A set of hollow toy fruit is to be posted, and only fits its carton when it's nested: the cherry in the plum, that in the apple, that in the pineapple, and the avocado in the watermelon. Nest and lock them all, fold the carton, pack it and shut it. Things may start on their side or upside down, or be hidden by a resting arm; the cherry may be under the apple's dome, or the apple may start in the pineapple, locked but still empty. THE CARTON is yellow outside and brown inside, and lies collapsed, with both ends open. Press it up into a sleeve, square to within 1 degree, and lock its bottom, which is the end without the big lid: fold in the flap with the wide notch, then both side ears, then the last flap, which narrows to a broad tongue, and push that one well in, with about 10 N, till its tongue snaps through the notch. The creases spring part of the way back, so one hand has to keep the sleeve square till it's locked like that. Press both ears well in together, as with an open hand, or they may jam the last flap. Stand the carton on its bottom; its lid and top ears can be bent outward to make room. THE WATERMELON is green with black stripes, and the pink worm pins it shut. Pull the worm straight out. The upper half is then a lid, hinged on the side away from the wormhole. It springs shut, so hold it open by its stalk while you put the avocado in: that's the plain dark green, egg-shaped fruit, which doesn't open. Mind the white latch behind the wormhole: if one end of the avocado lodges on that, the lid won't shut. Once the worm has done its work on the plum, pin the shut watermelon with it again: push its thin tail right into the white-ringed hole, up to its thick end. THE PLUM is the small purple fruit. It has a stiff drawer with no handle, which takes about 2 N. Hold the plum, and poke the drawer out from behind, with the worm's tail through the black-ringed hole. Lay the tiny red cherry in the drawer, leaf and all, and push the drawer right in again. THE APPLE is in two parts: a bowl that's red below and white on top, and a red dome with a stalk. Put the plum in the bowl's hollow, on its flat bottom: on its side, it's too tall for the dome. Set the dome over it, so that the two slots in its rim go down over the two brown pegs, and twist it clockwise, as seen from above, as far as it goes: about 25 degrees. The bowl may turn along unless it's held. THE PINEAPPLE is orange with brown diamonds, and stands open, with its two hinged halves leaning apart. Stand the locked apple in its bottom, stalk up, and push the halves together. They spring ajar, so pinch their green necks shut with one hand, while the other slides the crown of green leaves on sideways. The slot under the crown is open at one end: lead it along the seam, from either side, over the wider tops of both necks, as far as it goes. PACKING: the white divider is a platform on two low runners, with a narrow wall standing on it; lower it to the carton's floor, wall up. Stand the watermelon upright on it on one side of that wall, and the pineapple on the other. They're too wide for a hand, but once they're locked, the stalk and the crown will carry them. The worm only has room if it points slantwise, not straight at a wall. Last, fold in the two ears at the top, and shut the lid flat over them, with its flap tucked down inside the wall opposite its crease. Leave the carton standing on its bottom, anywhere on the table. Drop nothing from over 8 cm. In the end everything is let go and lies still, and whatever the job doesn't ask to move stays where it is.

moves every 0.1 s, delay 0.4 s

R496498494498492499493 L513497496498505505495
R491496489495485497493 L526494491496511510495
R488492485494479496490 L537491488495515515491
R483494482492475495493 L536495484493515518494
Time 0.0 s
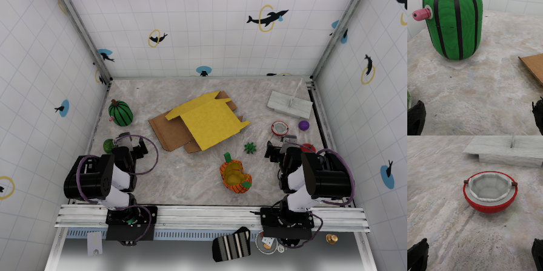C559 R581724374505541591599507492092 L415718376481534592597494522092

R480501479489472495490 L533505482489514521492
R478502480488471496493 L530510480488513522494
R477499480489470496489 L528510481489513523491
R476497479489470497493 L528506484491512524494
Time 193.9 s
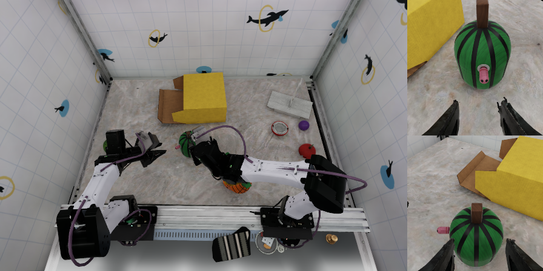C559 R489689359456544578586498550045 L456701357576548544550502413035

L501506496496500499500
L500505497497500499500
L500503498
L500502498
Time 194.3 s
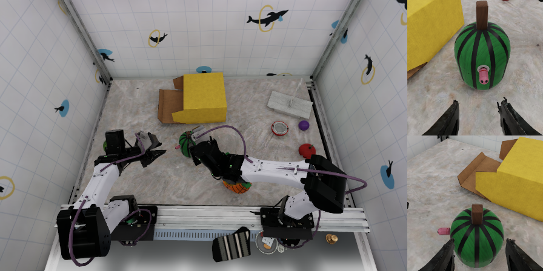C559 R488689359455544578586499550045 L456701356577547544549501413035

L500502498
hold
hold
hold
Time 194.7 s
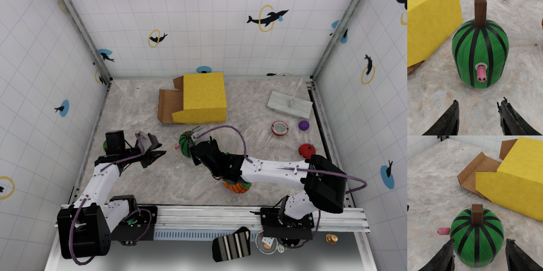C559 R488689359455544578586499550045 L456702356577547543549499413035

hold
R495502504
R490503510500498501500
R486505515
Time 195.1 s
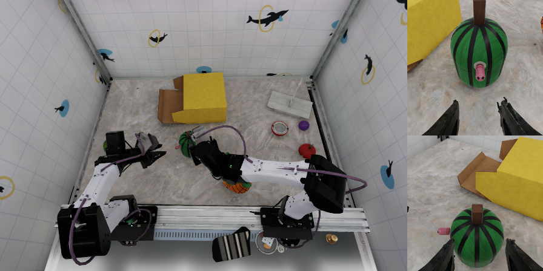C559 R488689359455544578586499550045 L456702355577547543549499413035

R487503519
R487501520502499502500
R487500519502499503500
R487500518502499502500
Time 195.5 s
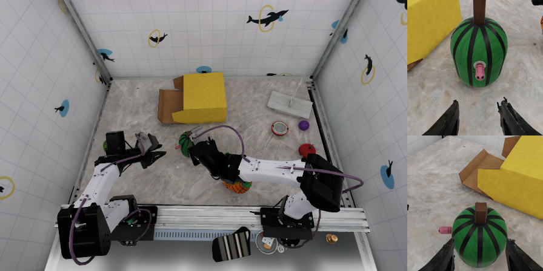C559 R487691360455545577586498551045 L456702355577547543549498413035

R488500516
R490499514
R493496510
R495496509
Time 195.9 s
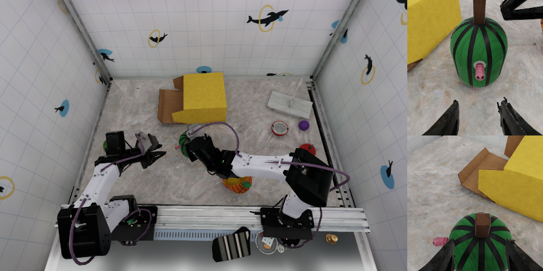C559 R484694365455546577586498552045 L456702355577547543549498413035

R496497509
R496499510501501501500
R496500510
R496500511
